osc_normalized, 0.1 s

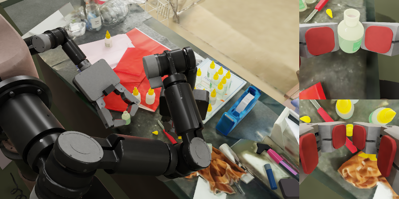R 436 -295 46, 10 8 -99, 63 -78 0, 12. L 334 -137 33, 12 -81 -58, -99 -15 0, 0. Camera -62 -719 986, 42 50 -76, 76 -64 0

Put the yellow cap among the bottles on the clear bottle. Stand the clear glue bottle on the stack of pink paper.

[-0.012, 0.012, 0.030, 0.000, 0.000, 0.000, 0.77, -0.004, 0.006, 0.012, 0.010, 0.006, -0.005, 1.00]
